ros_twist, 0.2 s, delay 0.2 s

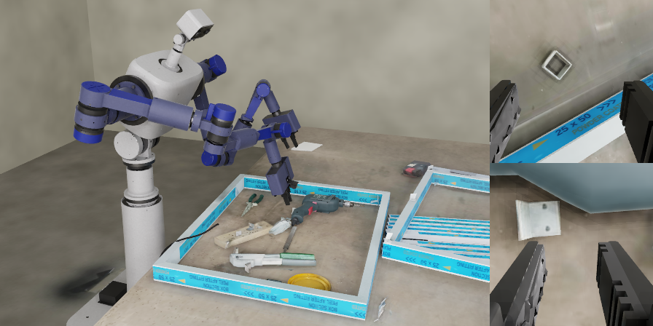R 535 115 65, 28 13 -95, 0 -99 -13, 20. L 451 431 178, 41 15 -90, 88 -34 34, 40. Base. Camera 1036 -1619 871, -34 88 -34, 93 36 0

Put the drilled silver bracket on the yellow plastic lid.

right_twist: {linear: {x: -0.003, y: 0.037, z: -0.010}, angular: {x: -0.02, y: -0.03, z: 0.04}}
right_gripper: {position: 0.018}
left_twist: {linear: {x: 0.000, y: 0.000, z: 0.000}, angular: {x: 0.00, y: 0.00, z: 0.00}}
left_gripper: {position: 0.040}
cmd_vel: {linear: {x: 0.000, y: 0.000}, angular: {z: 0.00}}
